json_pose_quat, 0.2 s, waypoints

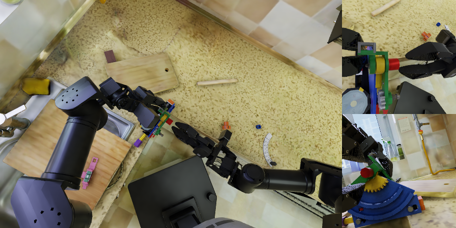R 401 -59 130, 85 53 -1, -15 22 -96, 41. L 489 -41 112, -22 -59 -78, -48 76 -45, 6. Camera 363 79 799, 13 -20 -97, -36 -92 14
{"right": {"position": [0.401, -0.059, 0.130], "rotation": [0.658, -0.569, 0.423, -0.253], "gripper": 0.041}, "left": {"position": [0.489, -0.041, 0.112], "rotation": [0.181, 0.203, -0.920, 0.282], "gripper": 0.006}}

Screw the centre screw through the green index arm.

{"right": {"position": [0.396, -0.062, 0.131], "gripper": 0.042}, "left": {"rotation": [0.181, 0.204, -0.920, 0.283], "gripper": 0.000}}
